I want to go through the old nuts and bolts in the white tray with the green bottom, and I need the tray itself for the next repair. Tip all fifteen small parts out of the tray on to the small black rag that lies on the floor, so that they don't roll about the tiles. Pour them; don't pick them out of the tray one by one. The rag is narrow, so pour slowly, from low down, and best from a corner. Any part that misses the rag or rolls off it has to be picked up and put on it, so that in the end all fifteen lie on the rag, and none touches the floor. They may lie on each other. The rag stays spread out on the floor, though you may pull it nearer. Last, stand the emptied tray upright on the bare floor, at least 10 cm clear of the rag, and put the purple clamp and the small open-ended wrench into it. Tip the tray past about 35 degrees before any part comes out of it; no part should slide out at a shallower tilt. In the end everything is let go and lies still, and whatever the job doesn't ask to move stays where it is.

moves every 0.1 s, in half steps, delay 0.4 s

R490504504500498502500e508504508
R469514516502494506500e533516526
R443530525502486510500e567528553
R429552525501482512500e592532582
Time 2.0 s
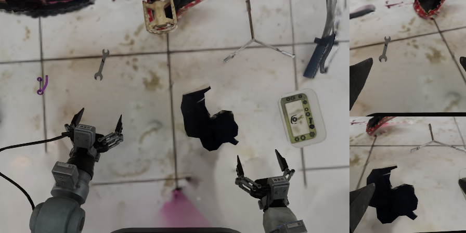C588 R557692234489559580599500514101e583617091 L456694264517560578598496482101e429639113

R441574521498480508500e611528605
R475596511494480500500e620516624
R532614504488484491500e623496634
R596620503487492479500e615474637
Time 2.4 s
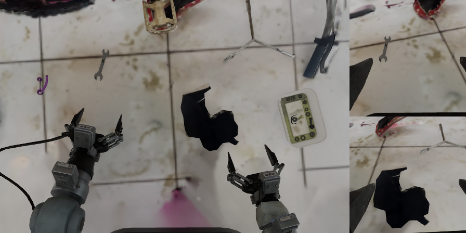C588 R547697238479557580598507521101e594620100 L456694264517560578598496482101e429639113

R659608508489498471500e602454627
R699588510488504465500e585440610
R713558516492508464500e566438589
R683530515497508470500e547446564
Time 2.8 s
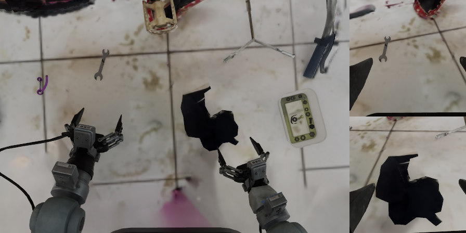C588 R552718240474563574596505529101e616619124 L456694264517560578598496482101e429639113

R621512508499506480500e526464537
R548504504500504492500e511486513
R508502500
hold
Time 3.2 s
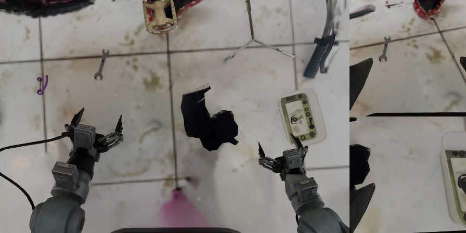C588 R591731242493571570596485525101e630610142 L456694264517560578598496482101e429639113

hold
hold
R495512516500500500467 L491516522496500502491
R489524531500500500467 L484530545490502502491
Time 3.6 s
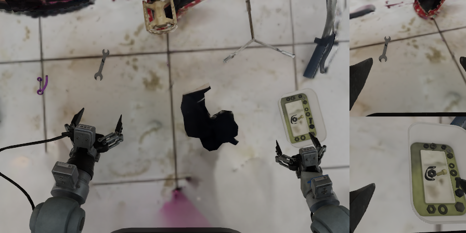C588 R597731243497571570596482523101e633608145 L456694264517560578598496482101e429640115

R492528536500500500460 L476548575482504505477e459536606
R500528532500500500467 L468562592478504507482e450536635
R503526528500500500466 L463570600475506511472
R501526524500500500479 L465580594470506509481
R501524524500500500490 L458586592469508514471
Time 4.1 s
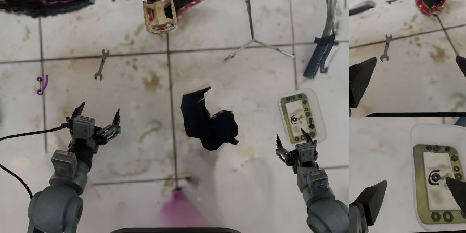C588 R595735247496571570596482523065e630612147 L453701271517566573598496481089e424642127

R501524522 L460594586467508516480e420430702
R503514512500500498467 L462602576471506515476
R502506504500500498467 L459608570475506513486
R500502500500500500478 L472608541478504507492e543484610
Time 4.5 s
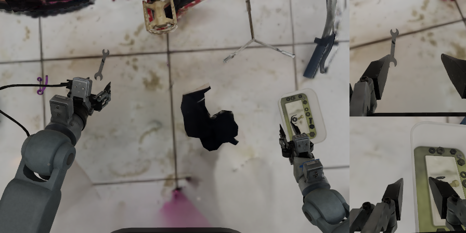C588 R595740253496571570596483523033e627617149 L448716290517580557597496478056e408641159

L473598527486500507500
L480560509492498504500
L490524498
L494502500
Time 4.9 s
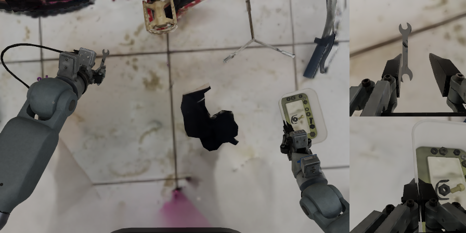C588 R595741254497571570596482523002e626619150 L444736303514590542596498473033e405634188

L498498502
R500480500 L498498502
R500460500 L500498502
R502446502 L498500500e489486511
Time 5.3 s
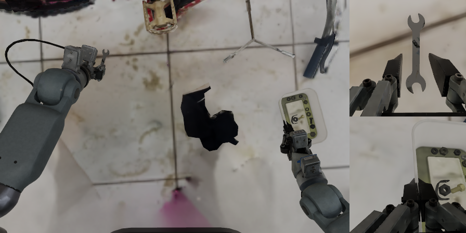C588 R595741254497571570596482523002e626619150 L441744304512592539597499474033e410633195

R500444502 Le487482513
R496466500 L494500500
R498486500
R500498498
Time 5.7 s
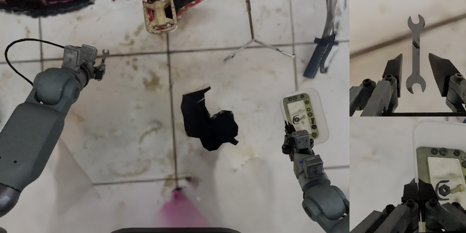C588 R596736254497571570596482523002e628616149 L442744304513591538597497474033e409632196

L504502498
hold
hold
hold
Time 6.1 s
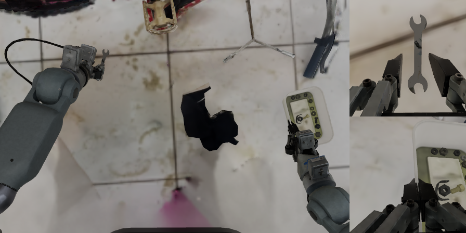C588 R595732254496571570596482523002e630612149 L441744304511592539597499474033e408631197

hold
hold
hold
R478494497486504499498
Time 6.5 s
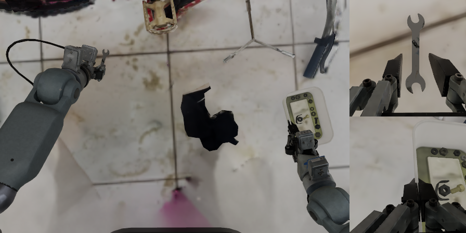C588 R595731254496571570596482523002e630612149 L441744304512592538597499474033e408631197

R456490492474508497498
R424468502470508501498
R416460502466510502498
R408452502466510504498
R404452505468510506498
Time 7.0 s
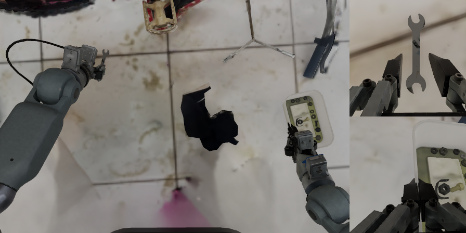C588 R593732252501578562596483521002e630613150 L441744304512592538597499474033e408631197

R402456503468512506498
R400460501466512506498e477518609
R398464501468512508498e482500629
R406466503472512505498
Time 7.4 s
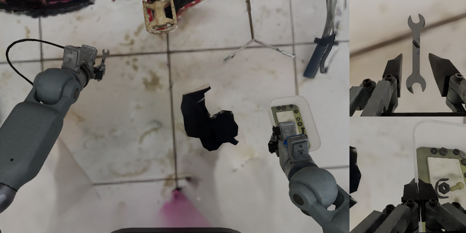C588 R577726249504593538598489517002e627617158 L441744304512592539597499474033e408631197

R410472498479514517498
R414472496487518529498e496490538
R438474499493522530498e521468521
R446476501500518532498
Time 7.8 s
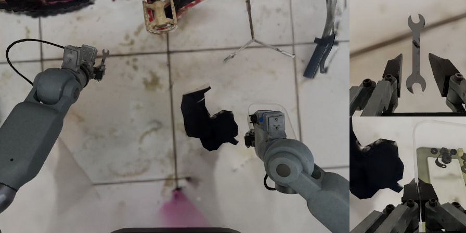C588 R558719247502599513600497507002e622621173 L441744304512592539597499474033e408631197

R450480496504520534498
R452484492508520534498
R451486490510520532498e527476469
R449488488512522531498e523478469
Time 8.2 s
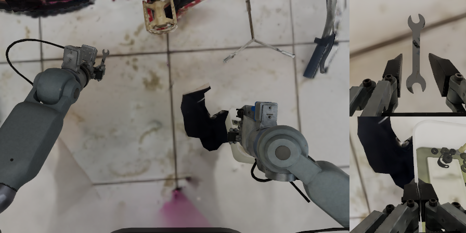C588 R542714246481598508598519493002e622620178 L441744304512592539597499474033e408631197

R445492487512522531498
R441496483512520531498
R439498487513522529498
R439500487513524529498
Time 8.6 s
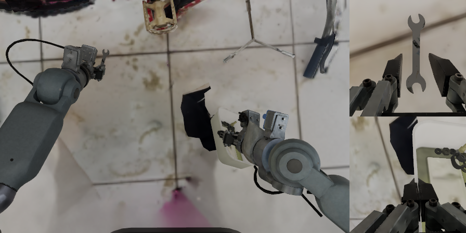C588 R533710246461590520588543480002e626617171 L441744304512592539597499474033e408631197

R433502483513522529498
R435502485515522527498
R461504488509512516498
R485506487
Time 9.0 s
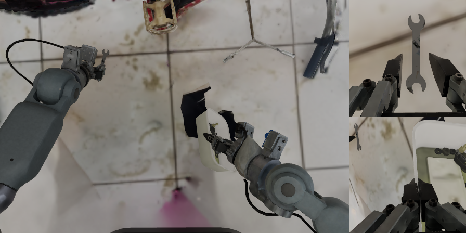C588 R521710244447577537572563472002e626619163 L441744304512592539597499474033e408631197

hold
hold
hold
hold
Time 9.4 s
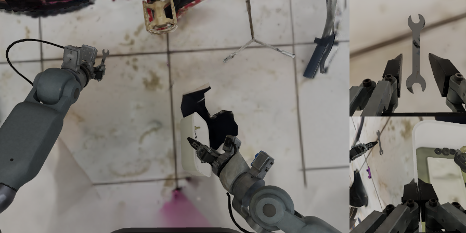C588 R513710242443568546562573470002e623623157 L441744304512592539597499474033e408631197

hold
hold
R504500500502502506498
R508502500506506510498
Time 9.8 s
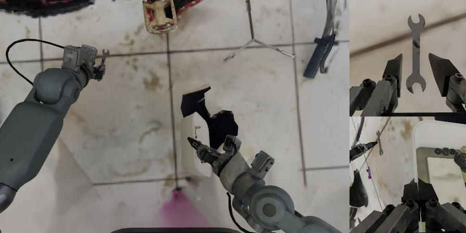C588 R513710242443567546562573471002e623623157 L441744304512592539597499474033e408631197

R518512495511510515498
R518514491513512519498
R523522489511512515498
R520522491509510514498
R514518493509508514498
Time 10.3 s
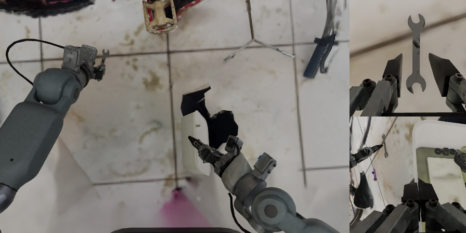C588 R514709243439559552554580473002e623623154 L441744304512592539597499474033e408631197

R514518495507508512498
R514512495505506512498
R514506495505504512498
R514502497501502512498
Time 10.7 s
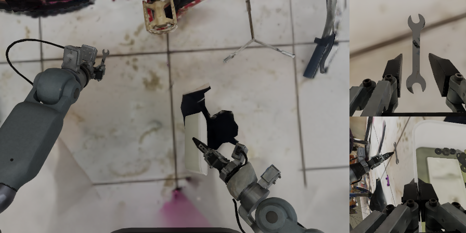C588 R517712241437548561543587477002e622623149 L441744304512592539597499474033e408631197

R514500497499502512498
R514498499501500512498
R514500497498500510498
R514502497498500508498
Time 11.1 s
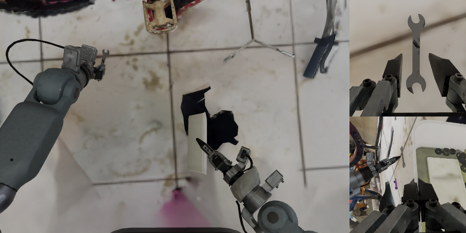C588 R520713241435540564534591478002e621624147 L441744304512592539597499474033e408631197

R512500499500500508498
R512502499498500508498
R510502498498500508498
R508500500500500506498
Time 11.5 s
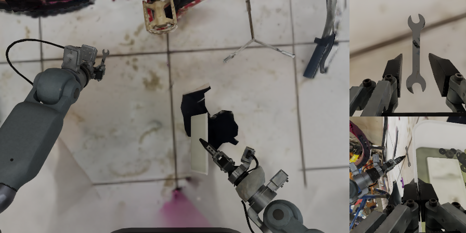C588 R522712241432535565527594478002e621624146 L441744304512592539597499474033e408631197

R508500500500502506498
R506498500498502506498
R504500498498500506498
R504500498500500508498
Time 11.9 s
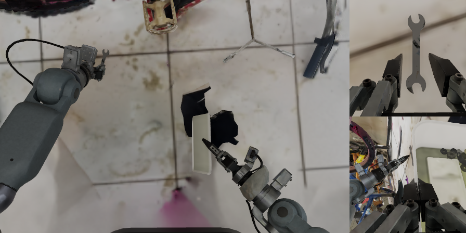C588 R524712241430531564522595478002e621624146 L441744304512592539597499474033e408631197

R508502500500500506498
R506500500498500506498
R506498502498500506498
R506498502500500506498
